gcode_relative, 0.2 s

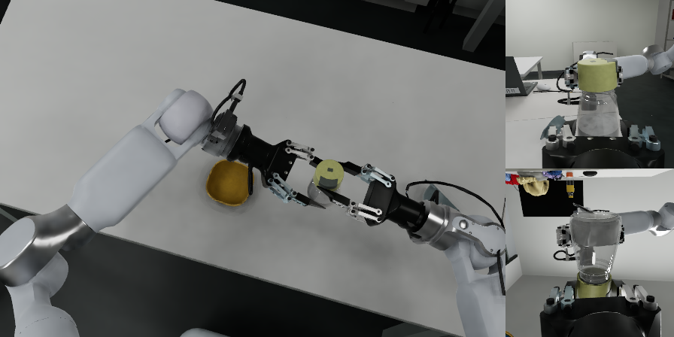R 494 10 263, 7 96 27, -100 7 0, 48. L 492 1 190, -13 -96 -26, -99 14 -1, 62. Camera 151 36 1272, 30 9 -95, 29 -96 0

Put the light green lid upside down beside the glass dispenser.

T1 G91 G1 X1.2 Y-0.1 Z0.5 A0.0 B0.0 C0.0 S3.5
T2 G91 G1 X-0.4 Y-0.1 Z-0.4 A0.0 B0.0 C0.0 S21.3
